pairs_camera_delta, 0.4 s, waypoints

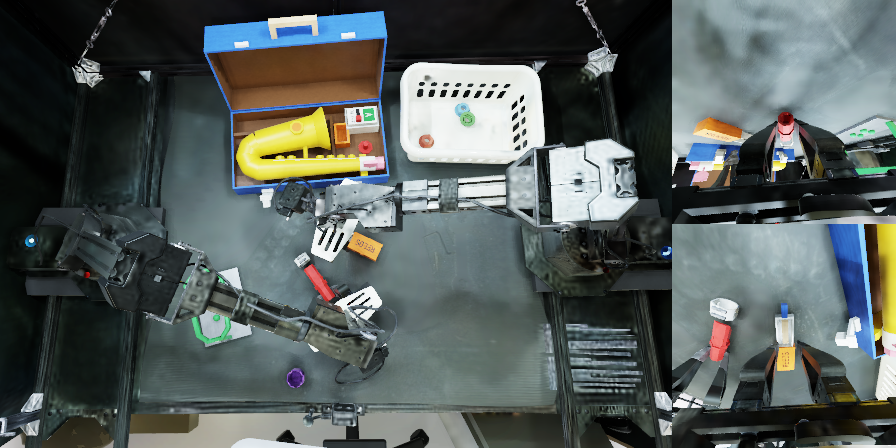R 15 16 832, 4 20 98, 42 -89 17, 26. L -17 142 825, -25 -17 95, -81 57 -11, 22. Camera 860, -2 -22 -98

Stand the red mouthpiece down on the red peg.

R: position x=-5 y=-3 z=-11 rotation rx=+0.0 ry=-1.5 rz=+0.3 grip=+1 | L: position x=+0 y=+0 z=-1 rotation rx=+0.1 ry=-0.2 rz=+0.0 grip=-22
